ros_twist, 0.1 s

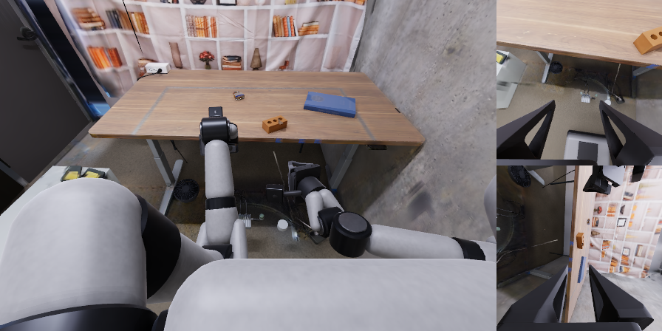R 453 -67 119, 92 25 -30, 29 8 95, 34. L 591 157 85, 66 8 -75, 12 -99 0, 73. Base. Camera 62 58 541, 69 0 -72, 0 -100 0

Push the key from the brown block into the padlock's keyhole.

right_twist: {linear: {x: 0.000, y: 0.000, z: 0.000}, angular: {x: 0.00, y: 0.00, z: 0.00}}
right_gripper: {position: 0.035}
left_twist: {linear: {x: 0.000, y: 0.000, z: 0.000}, angular: {x: 0.00, y: 0.00, z: 0.00}}
left_gripper: {position: 0.073}
cmd_vel: {linear: {x: 0.051, y: -0.004}, angular: {z: 0.00}}
